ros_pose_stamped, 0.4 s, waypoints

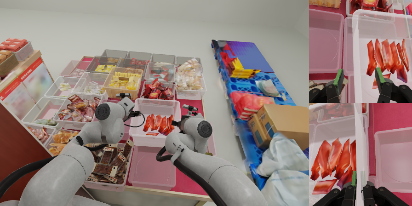R 501 -118 374, 60 22 -77, 2 -97 -26, 12. L 507 162 421, 60 -19 -77, 1 -97 24, 65. Camera -101 3 1191, 68 3 -73, 8 -100 3
right_pose: {position: {x: 0.5013, y: -0.1180, z: 0.3739}, orientation: {x: -0.939, y: 0.032, z: -0.317, w: 0.126}}
right_gripper: {position: 0.0116}
left_pose: {position: {x: 0.5066, y: 0.1622, z: 0.4211}, orientation: {x: 0.941, y: 0.042, z: 0.315, w: 0.116}}
left_gripper: {position: 0.0646}

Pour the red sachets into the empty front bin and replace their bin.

right_pose: {position: {x: 0.5096, y: -0.1172, z: 0.3825}, orientation: {x: -0.938, y: 0.037, z: -0.321, w: 0.128}}
right_gripper: {position: 0.0000}
left_pose: {position: {x: 0.5063, y: 0.1577, z: 0.4190}, orientation: {x: 0.937, y: 0.049, z: 0.321, w: 0.126}}
left_gripper: {position: 0.0651}
